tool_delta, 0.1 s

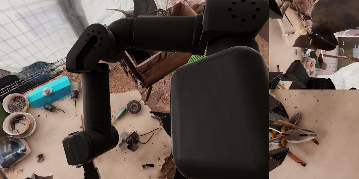R -189 783 51, -5 98 17, -95 1 -33, 66. L -107 630 -155, -93 25 27, 27 -1 96, 108. Camera 816, 0 94 35, 100 0 0

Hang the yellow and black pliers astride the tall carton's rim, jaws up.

R501500504499500500500
